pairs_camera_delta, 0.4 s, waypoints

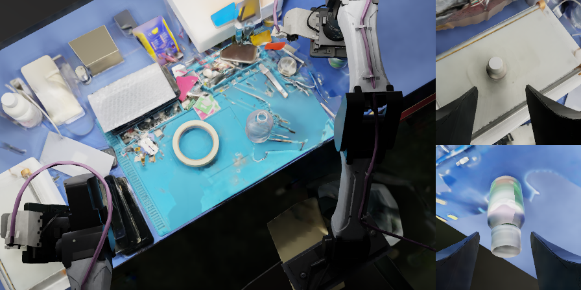R 278 -218 1287, 1 21 98, 5 -98 21, 58. L -352 173 1126, -89 10 44, -2 -98 18, 54. Camera 1306, 0 -20 -98

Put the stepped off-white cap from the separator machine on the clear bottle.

R: position x=-1 y=-2 z=-13 rotation rx=+0.3 ry=-0.2 rz=-0.1 grip=+1 | L: position x=-34 y=+11 z=+20 rotation rx=-1.7 ry=+0.7 rz=+0.4 grip=-1
